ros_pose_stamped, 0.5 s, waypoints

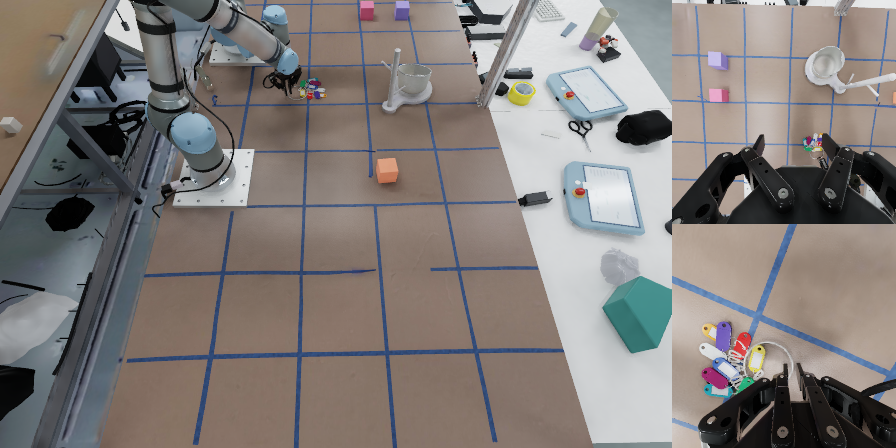R 230 53 23, 0 0 -100, -91 -41 0, 17. L 506 257 391, 12 -1 -99, 4 -100 2, 88. Camera 424 -1117 998, 0 49 -87, 100 -1 -1
right_pose: {position: {x: 0.2305, y: 0.0532, z: 0.0232}, orientation: {x: -0.839, y: 0.545, z: 0.000, w: 0.001}}
right_gripper: {position: 0.0166}
left_pose: {position: {x: 0.5060, y: 0.2570, z: 0.3910}, orientation: {x: 0.998, y: 0.019, z: 0.059, w: 0.007}}
left_gripper: {position: 0.0876}

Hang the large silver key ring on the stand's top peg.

right_pose: {position: {x: 0.2296, y: 0.0532, z: 0.0107}, orientation: {x: -0.839, y: 0.545, z: -0.001, w: 0.000}}
right_gripper: {position: 0.0160}
